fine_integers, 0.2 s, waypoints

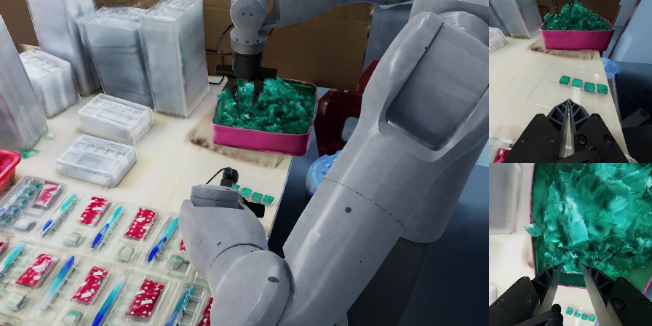R 435 -217 93, 0 0 -100, -92 -39 0, 30. L 326 37 20, 26 -72 -64, -94 -34 0, 0. Camera -28 677 759, 35 -68 -65, -88 -47 2
43518,-21694,9265,-26156,17358,22,3038,32617,3732,1986,20249,-14256,9491,0

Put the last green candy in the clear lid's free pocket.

43745,-22272,9289,-26021,17522,51,3142,32690,3748,2029,20359,-14144,9522,13
